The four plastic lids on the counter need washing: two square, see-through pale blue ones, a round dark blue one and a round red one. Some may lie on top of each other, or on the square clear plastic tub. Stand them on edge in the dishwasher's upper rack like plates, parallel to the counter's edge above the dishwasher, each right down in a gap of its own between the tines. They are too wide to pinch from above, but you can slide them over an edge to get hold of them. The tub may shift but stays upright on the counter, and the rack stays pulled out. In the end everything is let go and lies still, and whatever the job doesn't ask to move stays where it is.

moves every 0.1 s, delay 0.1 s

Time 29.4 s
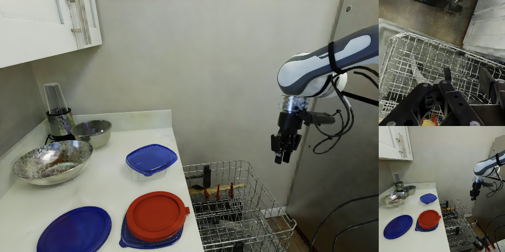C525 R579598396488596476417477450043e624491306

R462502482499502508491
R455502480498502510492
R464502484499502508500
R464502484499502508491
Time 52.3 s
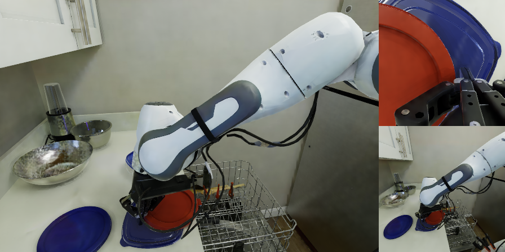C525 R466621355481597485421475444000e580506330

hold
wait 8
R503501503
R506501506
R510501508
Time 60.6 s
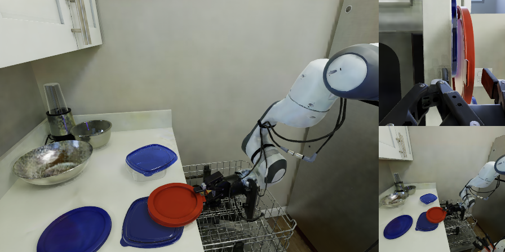C525 R506621380408500461500400500039e598514360

R501499500500500500462
R500499500500500500472
R500499500500500500481
R500499500500500500491
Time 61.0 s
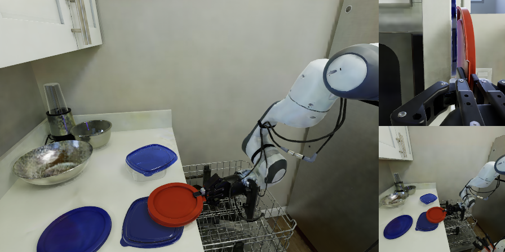C525 R506621380408500461500400500005e598514360

hold
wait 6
R507486502
R514473504501500499496
R528471508501500497496
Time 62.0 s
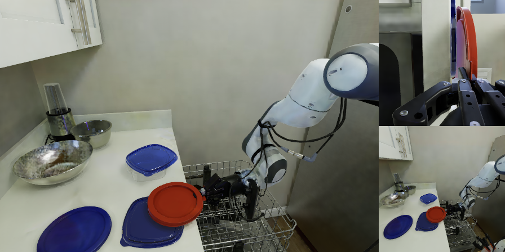C525 R506619381408500461500400500005e599513359

R540474511501500494496
R548480513501500492496
R540486509500500494496
R539489508500500494496
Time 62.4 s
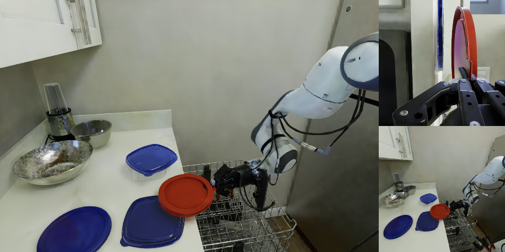C525 R518613385408506462495400498005e604507354

R539491508500500493496
R543491509500500492496
R535492508500500494496
R537490510500500494496
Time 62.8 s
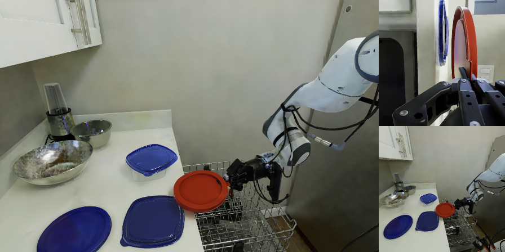C525 R529611388408512462488401497005e609504351

R539490510500500493496
R543490511500500492496
R535491510500500494496
R535495514501500490496
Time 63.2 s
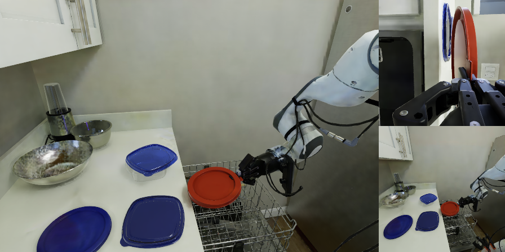C525 R541609392409518462482402496005e613501347

R536499517501500485496
R531502517502499484496
R529506524503500480496
R528510529504500476496
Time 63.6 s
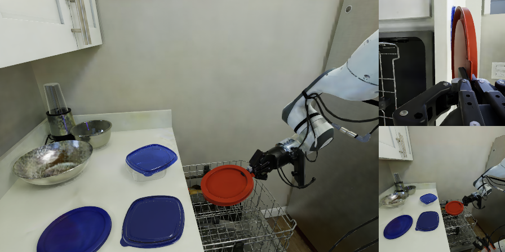C525 R550609396412530462470405495005e616499343

R529514532505500472496
R530515535506500471496
R529515536506500471496
R528515536506500471496
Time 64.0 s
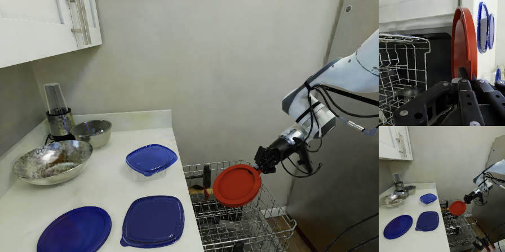C525 R560614404424553464446416490005e617497340

R528516535506500471496
R528516536506501471496
R528516536506501471496
R529516537506501471496
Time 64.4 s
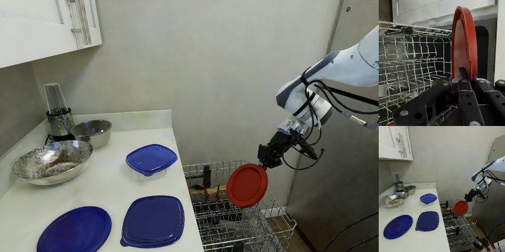C525 R569618412442575467425435486005e616497338

R529516537506501471496
R528518538506501471496
R527525537505500472496
R525533537505500473496
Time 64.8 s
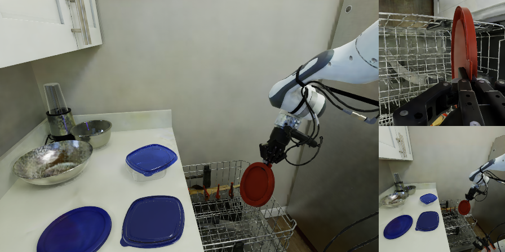C525 R579621420466590472410460483005e615497339

R518532531504500479496
R514539527503500482496
R512544525503500484496
R513547524503500484496
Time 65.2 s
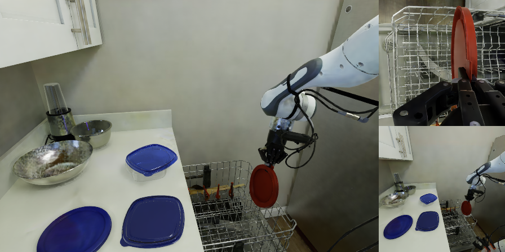C525 R585630425484595475404479482005e612500344

R509540521503500487496
R506537519502500489496
R505533517502500491496
R504530517502499492496
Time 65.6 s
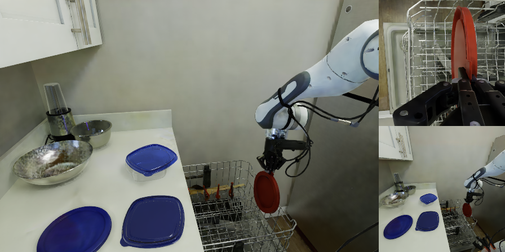C525 R588640428494597476402489482005e609503350

R504527516502499493496
R502524514502499494496
R501521513502499494496
R501519513502499495496
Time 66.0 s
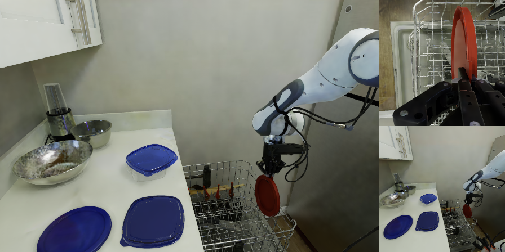C525 R589646429498597477402494482005e607506353

R501517512502499495496
R501517512502499495496
R501517512502499495496
R500515511502499496496
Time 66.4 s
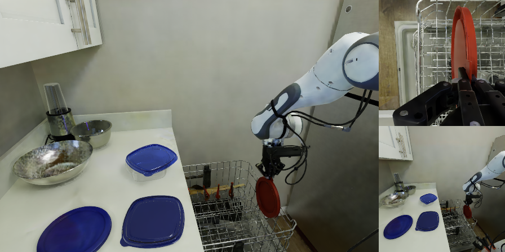C525 R590648430501597478402497482005e606507355

R499512510502499497496
R498510510
R498508510
R498507509
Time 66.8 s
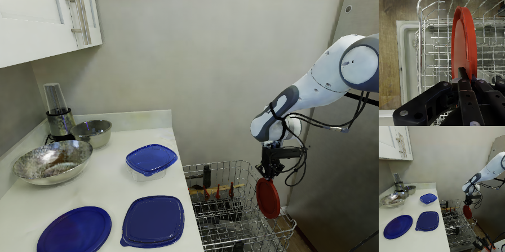C525 R590650430502598478402498482005e605508356

R498508509
R498507507
R499506505
R500504503
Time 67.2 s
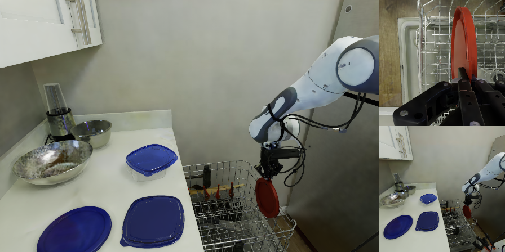C525 R590651432504598479402500481005e604509357

R501501502
hold
R501498500
R500498499
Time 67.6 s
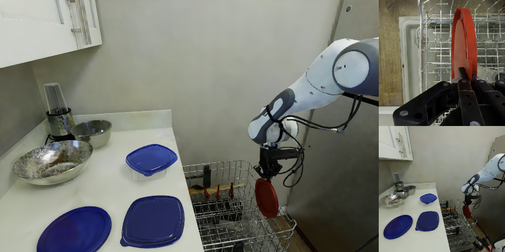C525 R590652433504598480402500481005e603510357

R500498498
R500498498
R500498498
R500498498
R500498498
R500498498
R500498498
R500498498
R500498498
R500498498
R500499497
R500499497
R500500497
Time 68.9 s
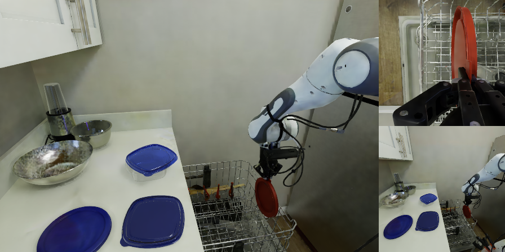C525 R590651433504598480402500481005e603510357

R500500498
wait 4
R498509499
R496519498
R498534499
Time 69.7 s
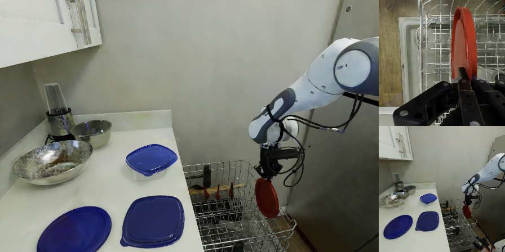C525 R590652432504598479402500481005e603510358

R500547502500501501496
R501543506
R505546508501501504496
R507545511501501506496
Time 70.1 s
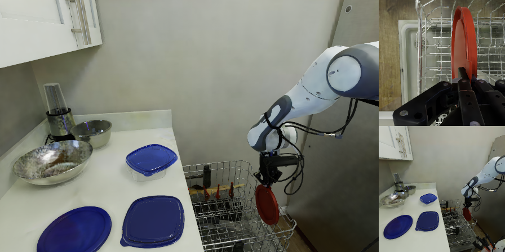C525 R591661430505597478402501481005e602513361

R505536513501501506496
R505536513501501506496
R503535514501501505496
R501534513501501505496
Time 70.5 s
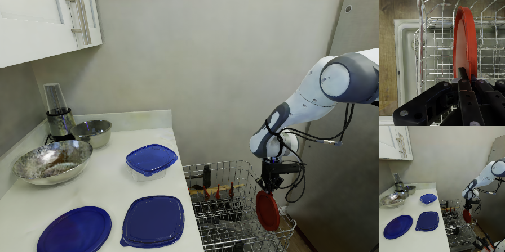C525 R593669430501597477402497481005e603518366

R500529513502501504496
R499527512502501504496
R498525512502501503496
R497524511502501503496
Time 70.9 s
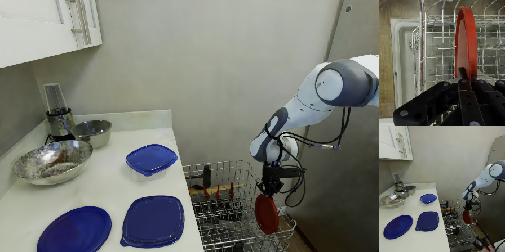C525 R594675430500597477402495481005e603521369

R497523511502501502496
R497523511502501502496
R497522511502501502496
R497522511502501502496
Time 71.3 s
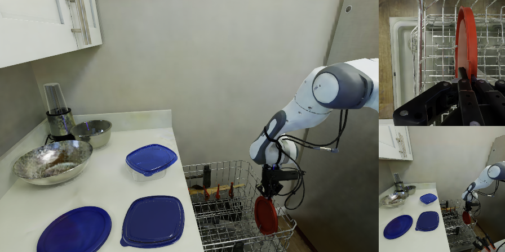C525 R594678430500597477402495481005e603523371

R498519510502501502496
R498517510502501502496
R498514510502501503496
R499512510502501503496
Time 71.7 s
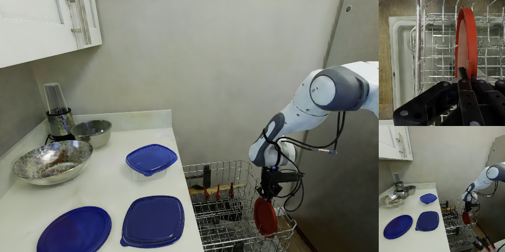C525 R594680431500597477402495480005e603525372

R499512510502501503496
R499511510502501502496
R499511508
R499508505
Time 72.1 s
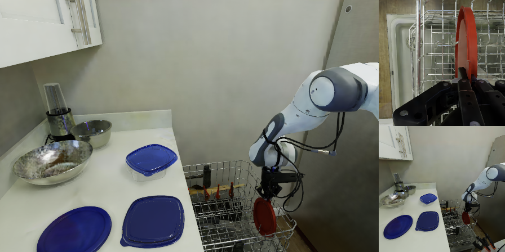C525 R594682432498597478402494481005e603526373

R499505503
hold
hold
hold
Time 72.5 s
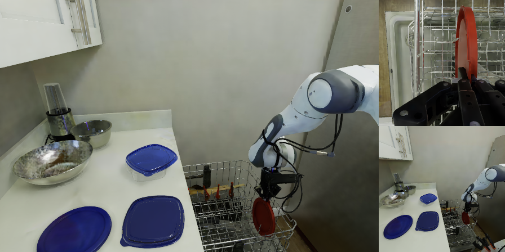C525 R593682433498598478402494481004e603527374

hold
R500501499500500500538
R500501499500500500538
R500477499500500500537
R499452500500500500527
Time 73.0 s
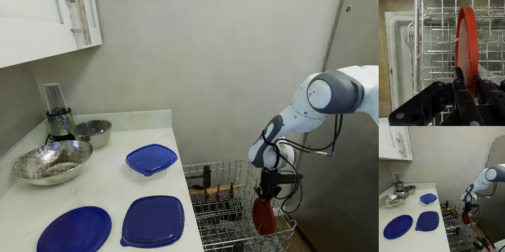C525 R594683433498598478402494481024e603526373

R491430493500500502515
R484415482499500503506
R488430477498500502494
R478437462498499503495
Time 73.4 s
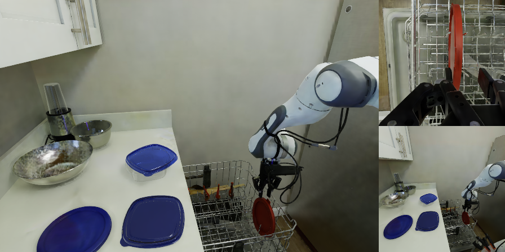C525 R589667435494598480402490480039e604519368

R469445452498499505500
R459447443498499507495
R469457452498500505495
R469454451498499505500
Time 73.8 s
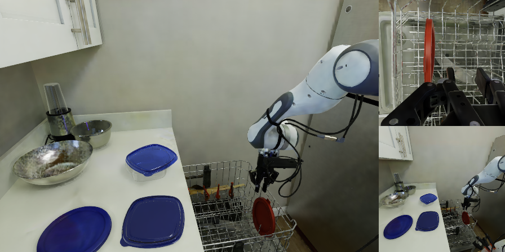C525 R578656426488597479404484478030e606509358

R468451450498499506495
R461447446498499507495
R457442442499499508492
R471454453499499506500
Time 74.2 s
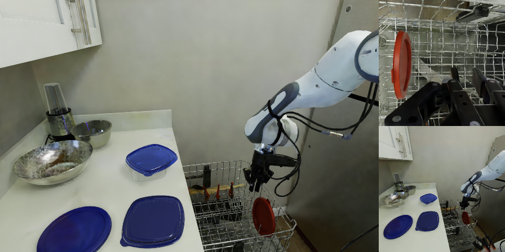C525 R566645416481596478406476477025e607503348

R472454452499499506500
R471453450499499506495
R464450446499499508495
R459446442499498508490
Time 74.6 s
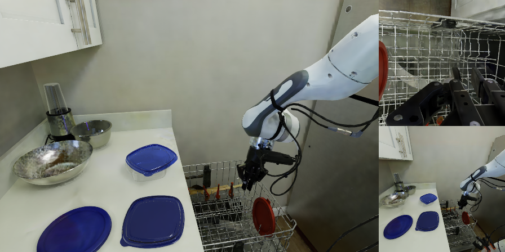C525 R555634406474594478408469476018e609497336

R458444441499498509495
R458444441499498508491
R458446442499498508500
R462455447499499507492
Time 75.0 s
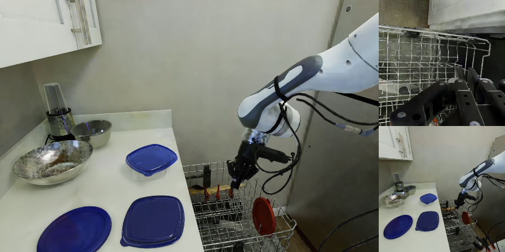C525 R539620393465591477413460473008e611493324

R467463452499499506500
R471470457499500505500
R482478467
R480482469499501502500
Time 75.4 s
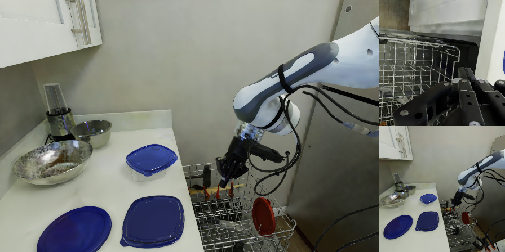C525 R527612383459588476416453471004e613492317

R476484470499501502500
R469484469499501503490
R475486475
R472487477500501502497
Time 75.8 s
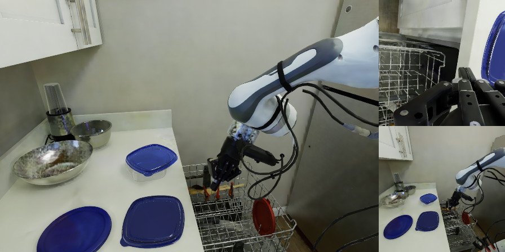C525 R518609376456586475419450470000e613492314

R469489479500501503500
R462490477500501503500
R469493481
R466497482500501502500
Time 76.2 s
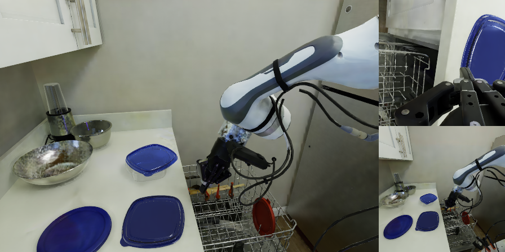C525 R508606370453585475421447469000e612492314

R463500484499501502500
R457501483499501503500
R465502486
R463502486
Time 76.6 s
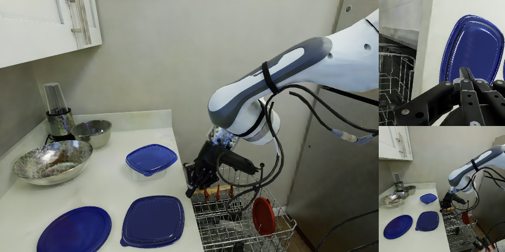C525 R498607366451583475423445469000e608493317

R461502486499501502500
R456502484
R464501486499501502500
R462502485499501502500
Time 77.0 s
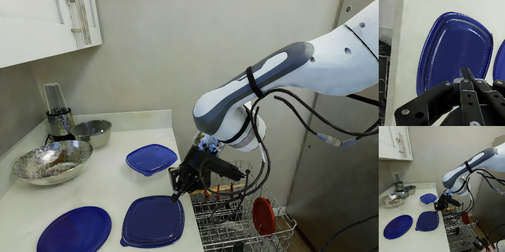C525 R487608362449582474424443468000e603495321

R460502485499501502500
R455502484499501503500
R463501486
R461502486499501502500
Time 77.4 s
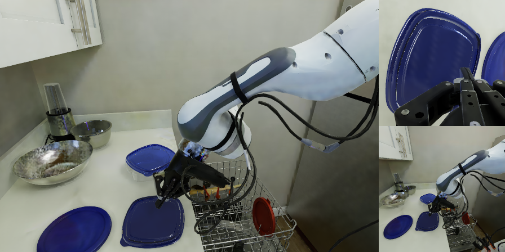C525 R476610358446580474426440468000e597497325

R460502486499501502500
R456501485499501503500
R463501486
R466501487
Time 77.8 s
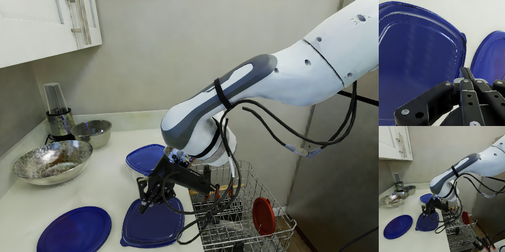C525 R465611354444578473428438468000e591500328

R470500489500501501500
R473499490
R477499491500500501500
R481499492
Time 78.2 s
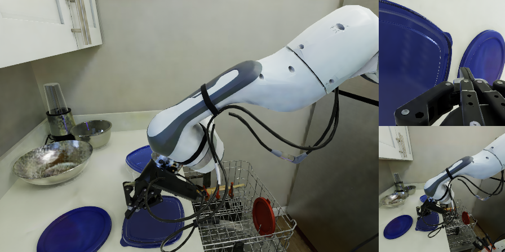C525 R457612352442577473430436469000e586503331

R485499494
R487498494
R489498494
R489498494
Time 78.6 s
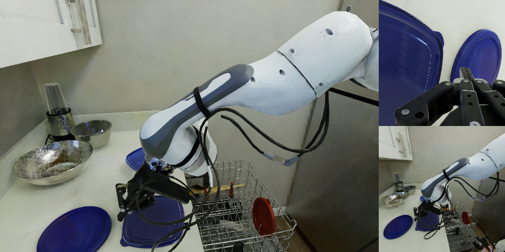C525 R453612351441576472431435469000e584505332

R490498494502500499500
R492498495
R495498495
R498497496
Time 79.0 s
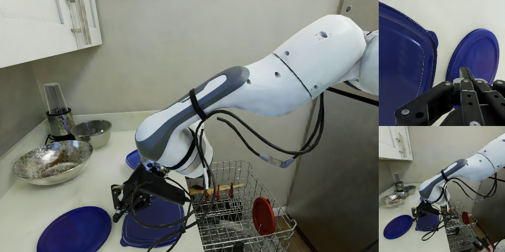C525 R451612350441576473431435469000e582506333

R499497496
R500497497
R500497497
R501497498
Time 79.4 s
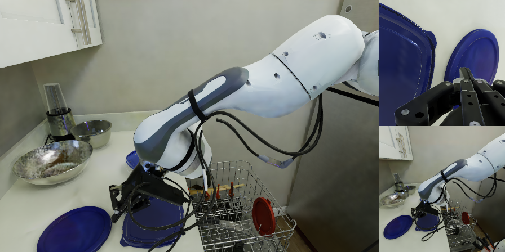C525 R450612349441576473430436468000e582506332

R502498499
R503498500
R503499501
R503499501
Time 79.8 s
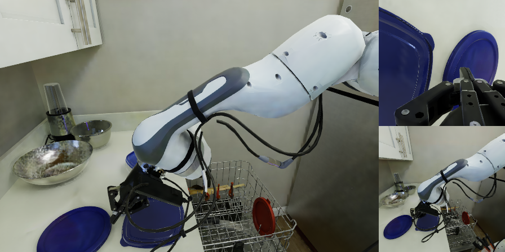C525 R450612349442577473430436468000e582506332

R503499501
R503499500
R503499499
R503500498
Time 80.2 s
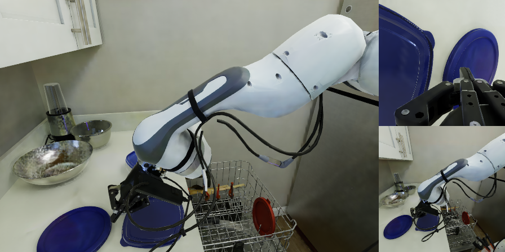C525 R450612350441577474430436468000e582506332

R503501498
R503501498
R502501499
hold
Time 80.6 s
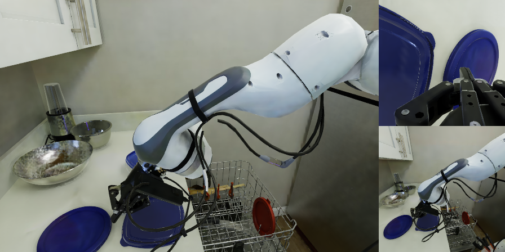C525 R450612349442577474430436468000e582506332

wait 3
R498513498
R496526497
R495533498
R493536499
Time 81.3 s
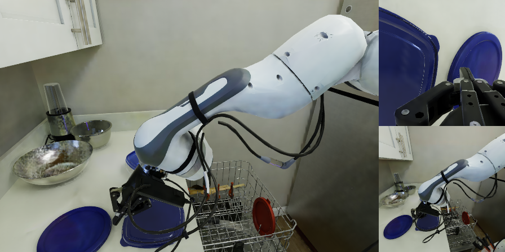C525 R452615348443578473429437468000e581506332

R496527503
R500517506500500503500
R508508510500500504500
R516503514500500504500
